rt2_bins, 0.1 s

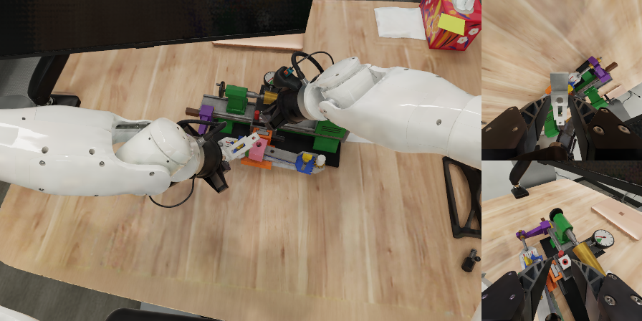R 552 -22 170, 36 53 -77, 83 -56 1, 33. L 412 67 183, 49 -26 -83, 73 64 23, 28. Camera 81 -15 802, 47 6 -88, 13 -99 0

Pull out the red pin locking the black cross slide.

0 128 128 128 128 128 128 149 128 130 126 126 140 149 255
